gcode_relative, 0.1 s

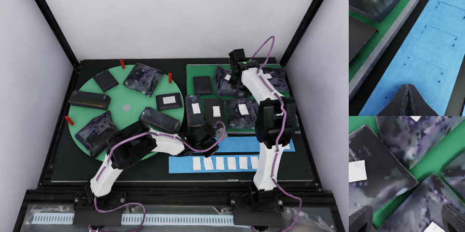R 481 -299 130, 39 -36 -85, -65 -76 3, 67. L 251 -168 16, 35 -64 -69, -88 -47 0, 0. Camera -166 -7 965, 51 2 -86, 2 -100 -2

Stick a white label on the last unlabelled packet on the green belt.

T1 G91 G1 X-11.2 Y-5.7 Z-0.2 A0.1 B0.1 C-1.8 S65.8
T2 G91 G1 X0.6 Y0.0 Z0.2
